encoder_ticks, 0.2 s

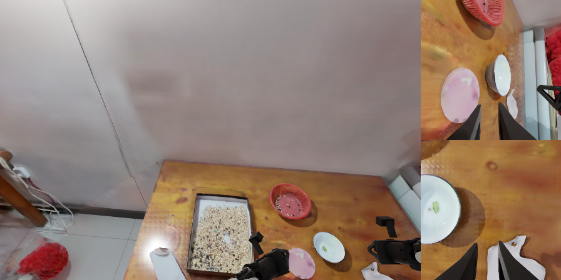R joints -21 -83 67 99 -93 -19 -16, 432 -514 126, 43 1 -90, 0 -100 -1, 20. L joints 13 20 -66 -90 95 -3 -13, 421 -205 113, 53 -74 -41, -1 -49 87, 17. Torso joints -146. Base. Camera 155 60 888, 74 -1 -67, -1 -100 1
1807,1103,2807,3178,994,1831,1864,20,2196,2274,1300,1027,3127,2019,1898,17,-146,0,0,2048

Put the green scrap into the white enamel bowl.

done
